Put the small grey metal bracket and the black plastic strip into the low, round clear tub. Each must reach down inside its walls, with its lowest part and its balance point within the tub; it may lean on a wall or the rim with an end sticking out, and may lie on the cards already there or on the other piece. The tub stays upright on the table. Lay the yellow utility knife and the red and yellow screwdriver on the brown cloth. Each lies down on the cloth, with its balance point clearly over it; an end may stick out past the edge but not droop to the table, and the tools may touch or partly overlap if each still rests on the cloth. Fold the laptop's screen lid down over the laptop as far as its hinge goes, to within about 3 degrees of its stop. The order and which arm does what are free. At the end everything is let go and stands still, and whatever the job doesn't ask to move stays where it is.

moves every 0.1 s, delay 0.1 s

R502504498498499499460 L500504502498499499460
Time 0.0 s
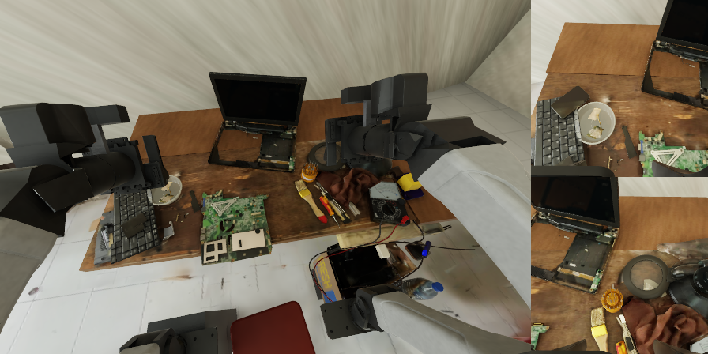C556 R548596328489569572599502513074 L432592309487566574598500517074

R503508496496498499460 L501509504496498499460
R507519490492496497473 L502520510491495497467
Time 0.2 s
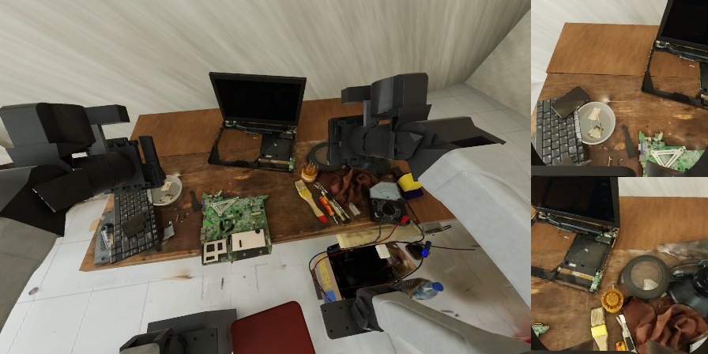C556 R548596328489569572599502513049 L432592309487566574598500517049

R509530484487493496495 L503534515485493494489
R514542478482491495509 L503548517479490493508
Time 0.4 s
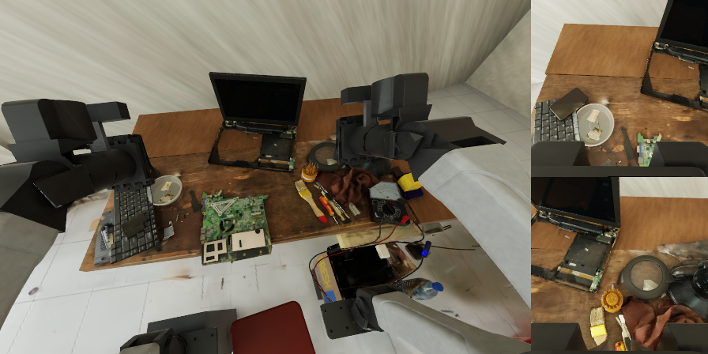C556 R549596328489569572599501515030 L433592311488567574598499518024

R515554471476489494500 L502555514476488492500
R510552472477490495500 L502544504480489494500
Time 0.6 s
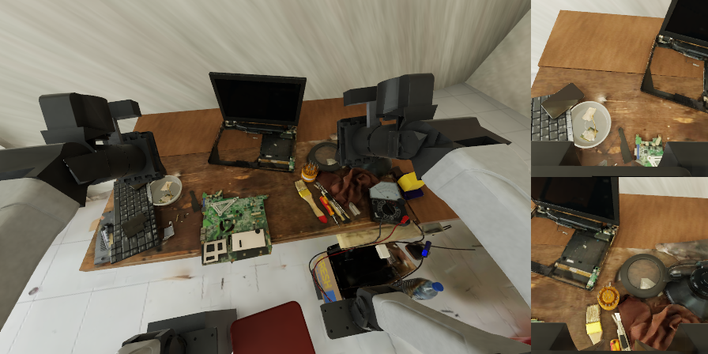C556 R551597327489571570599499517033 L433598316488573568598497521026

R509558469474489495500 L502542502479489495500
R511560467473489495500 L502543502477488494500
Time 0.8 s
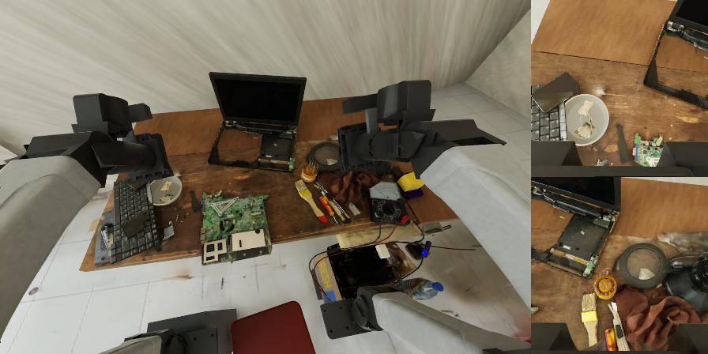C556 R553601325488575565598498521033 L433604319488578561597495526026

R510553470476491496500 L502537502480490496500
R511555467475491495500 L503545499477489495500
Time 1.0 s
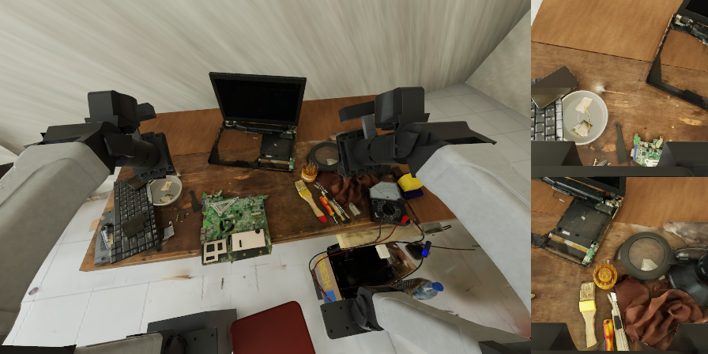C556 R555606323488580558597497525033 L434608322487582556595494530026

R511555466475489495500 L504548496475488494500
R509549469477491497500 L503539497479490495500
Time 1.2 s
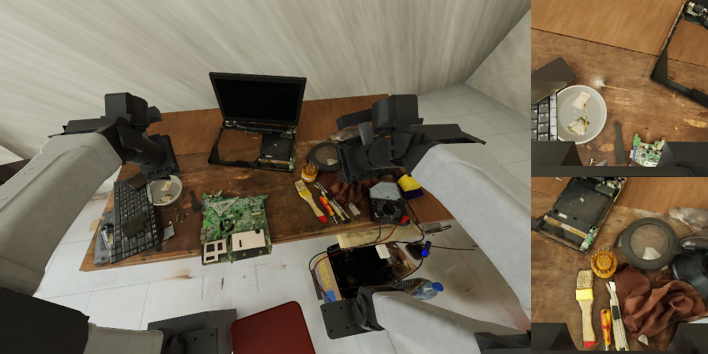C556 R556611321488584552596496529033 L434613324488586549594494534026

R510552467476491497500 L503544496478490495500
R509550467477491497500 L504544493477490495500
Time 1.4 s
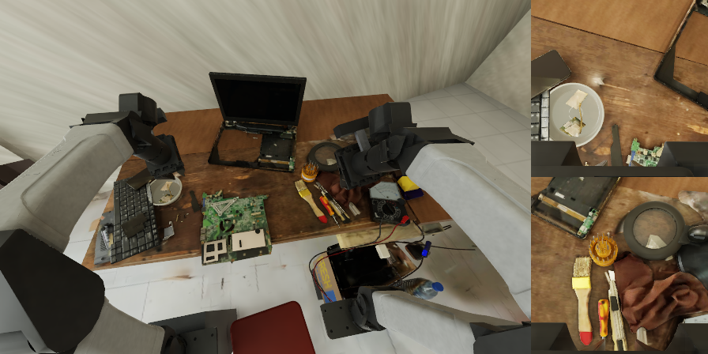C556 R558616319488588546595496532033 L434618327488590542592494539026

R508547468478492497500 L503539495479491496500
R506545470480493498500 L503540492481493497500
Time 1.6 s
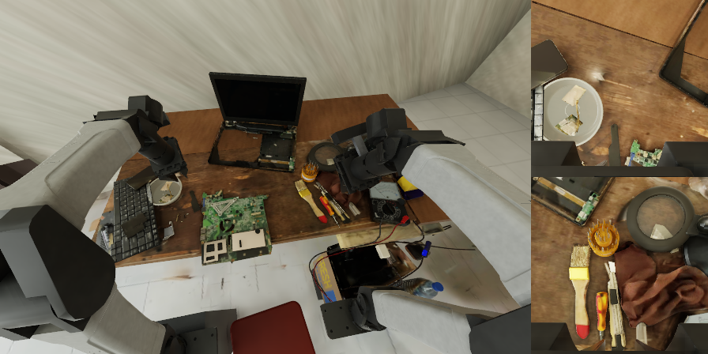C556 R560621317489591540593496536033 L434622329489593536590494543026

R505540474483495499500 L504536487483494497500
R505537476485496499500 L503532487485495498500
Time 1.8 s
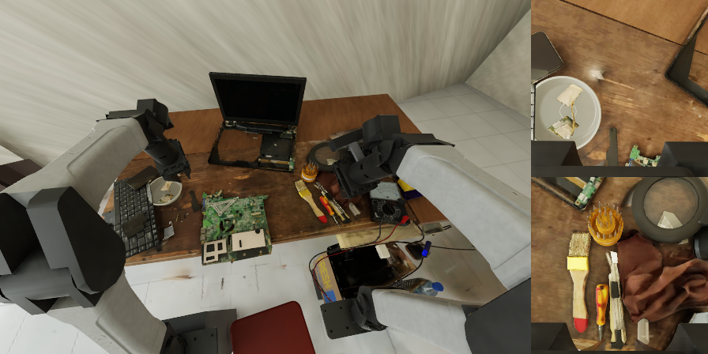C556 R560625315489593535592497538033 L435627330490595530589495545026

R504534479487497499500 L503529489486496498500
R503531482488497499500 L503527489487496498500
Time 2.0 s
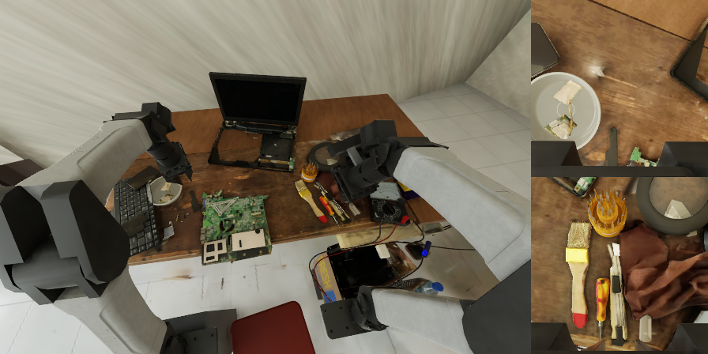C556 R561628313489595531592498540033 L435630330490596527588496547026

R503527485490498500500 L503523488488497499500
R503525488492498500500 L503523486489497499500
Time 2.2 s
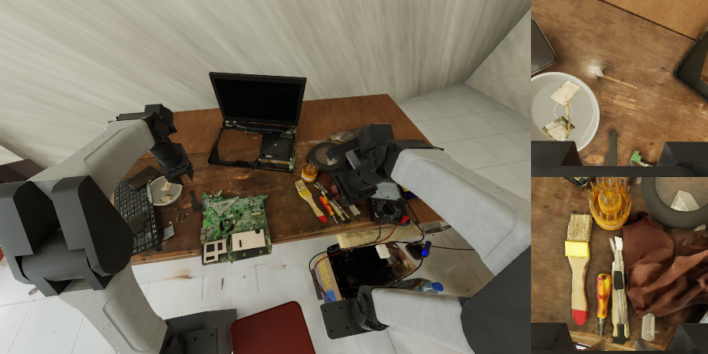C556 R561630312489595528591498541033 L435632331490596525588496548026

R502525488493499500500 L503522486490498499500
R502526488492499500500 L502524487490498499500
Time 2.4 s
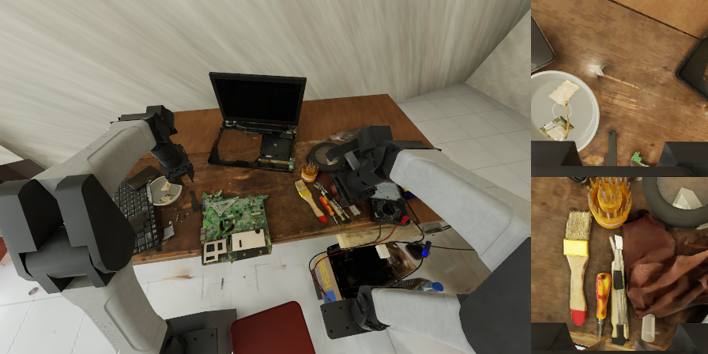C556 R562631312489596528591498541033 L435632331490597524587496549026

R502526488492499500500 L502526487490498499500
R502524488492499500500 L502527487490499499500
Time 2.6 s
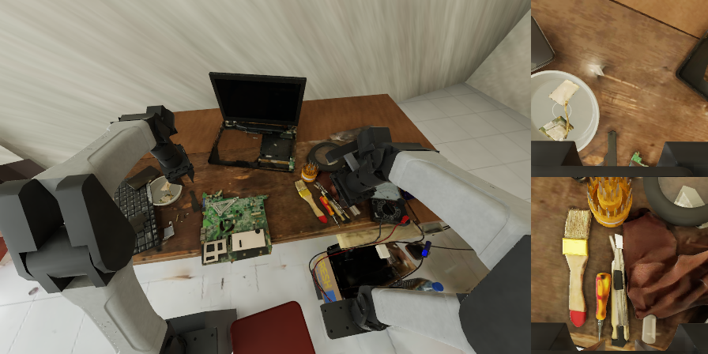C556 R562632312489596527591498541033 L435633331491597524587497549026

R501522488493499500500 L502524487491499499500
R501519488493499500500 L502522487491499499500
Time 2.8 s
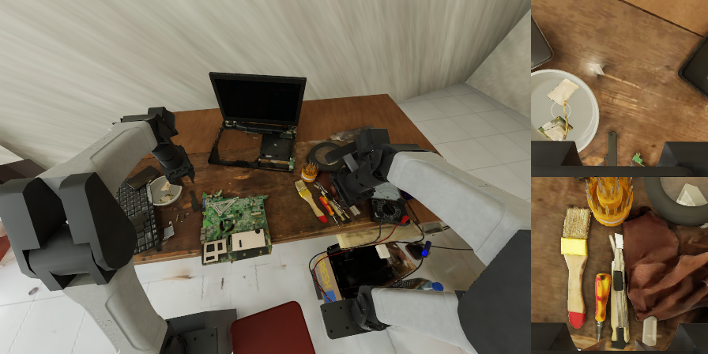C556 R562633312489596527591498542033 L435634330491597523587497549026

R501519488493499500500 L502521488492499499500
R501518487493499500500 L502521488492499499500
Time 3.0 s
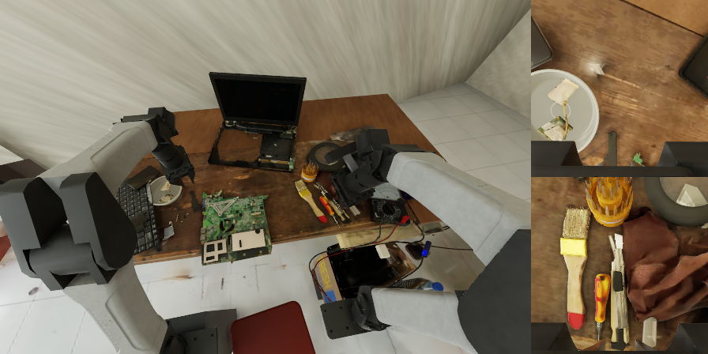C556 R562633312489596527591498542033 L435634330491597523587497549026

R501518487492499500500 L502521488492499499500
R501516488493500500500 L502520488492499499500
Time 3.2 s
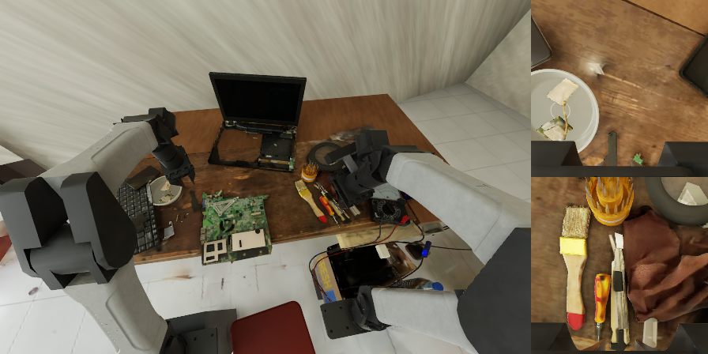C556 R562635312489596526591499542033 L435635330491597522587497549026

R501509492496500500500 L502515490494499500500
R501503496 L501507493496499500500
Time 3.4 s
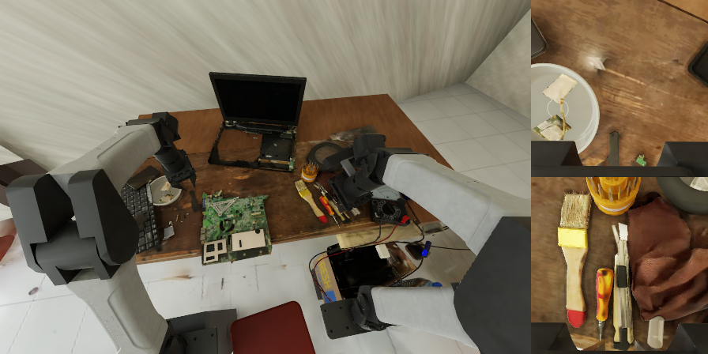C556 R562637310489597522591501542033 L435638329491598518587499550026

L501500496
L501498498
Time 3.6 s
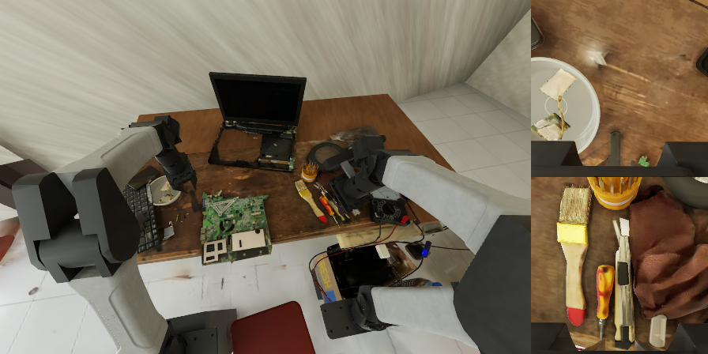C556 R562638309489597521591501542033 L435640328491598516587499550026

L500498498
L500498498
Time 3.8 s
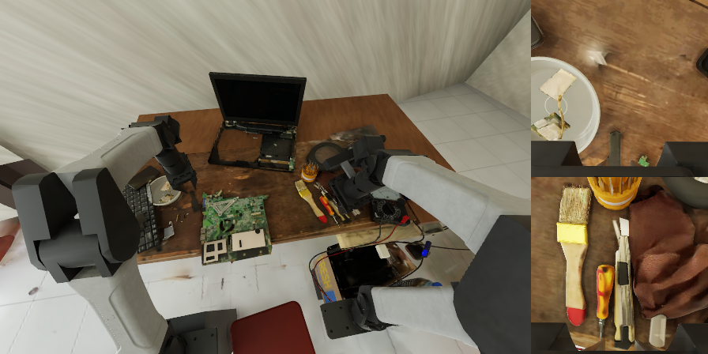C556 R562638309489597521591501542033 L436640328491598516586499550026

L500498498
L500498499
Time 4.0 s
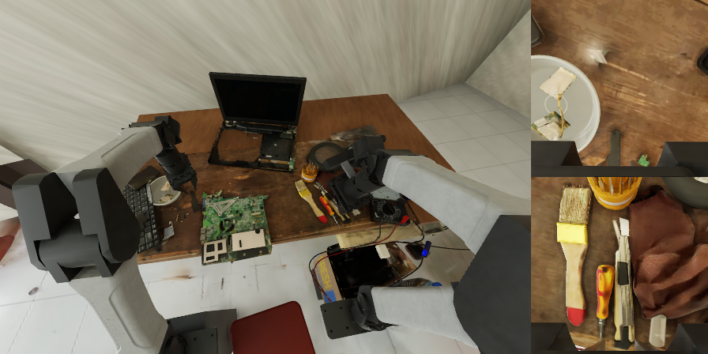C556 R562638309489597521591501542033 L436640327492598515586500550026

L500498500
L499498501
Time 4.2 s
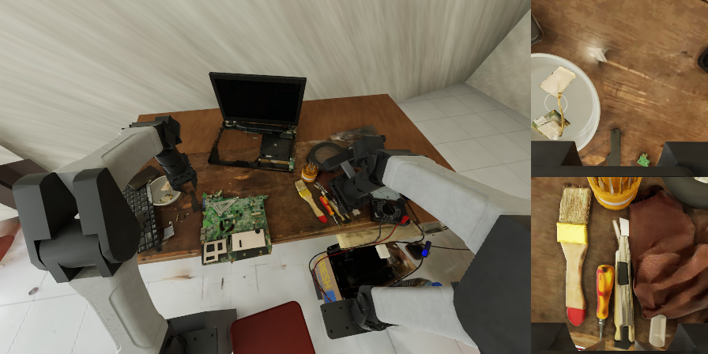C556 R562638309489597521591501542033 L436640327492599515586500550026

L499498501
L499498502
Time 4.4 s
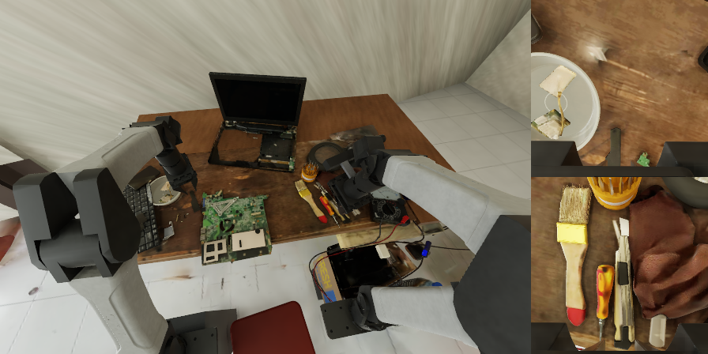C556 R562638309489597521591501542033 L436640327491599515586500550026

L499498502
R500504501 L499503502
R500508502 L499508502502500501500
R501513503 L498513502
R501517504 L498518502
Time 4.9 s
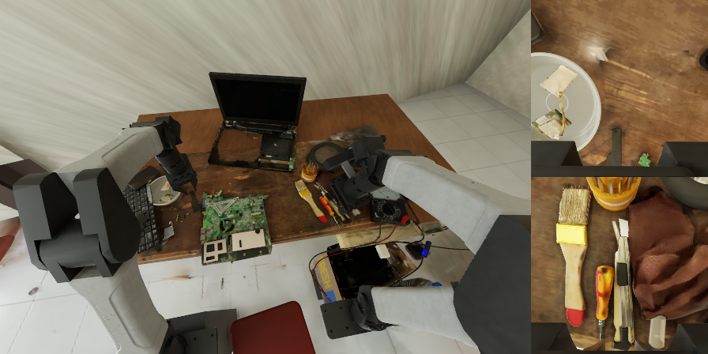C556 R562639309489597522591501542033 L436640326491599514586501550026

R501518504 L498517505504500501500
R500516504 L498515508505499501500
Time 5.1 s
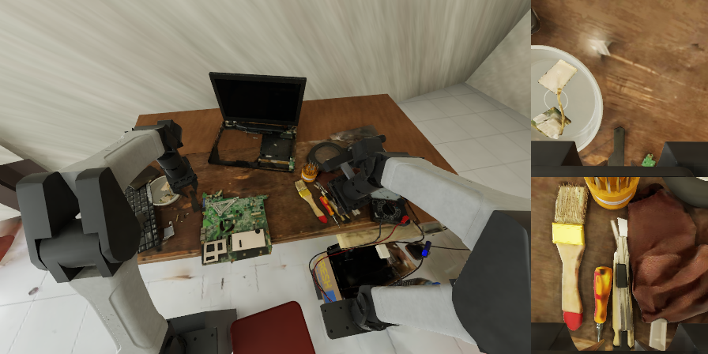C556 R562641310489597521591501542033 L436642325491599513586502550026

R500513504 L498513509506499501500
R500512504 L498512510506500501500
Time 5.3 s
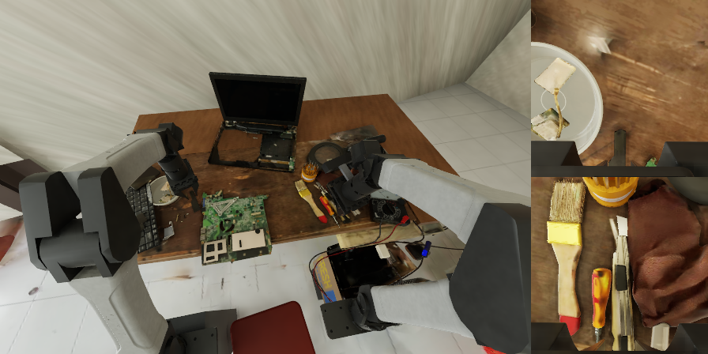C556 R562643310489597521591501542033 L436644325490599513586502550026

R500513503 L498512510506500501500
R500514503 L498512510505500501500
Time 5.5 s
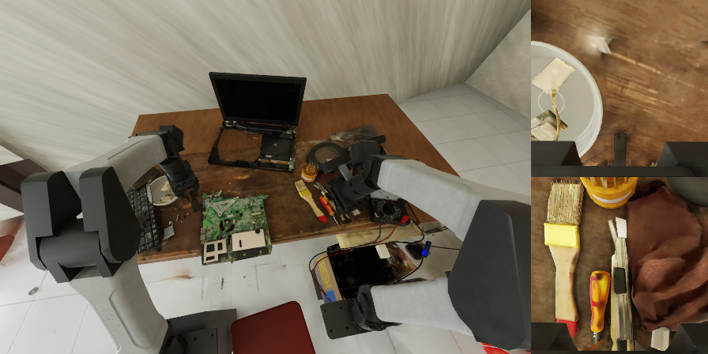C556 R562644311489597522591500542033 L436646325490599513586502551026

R500512502 L498510509505500501500
R500508502 L498508508504500501500
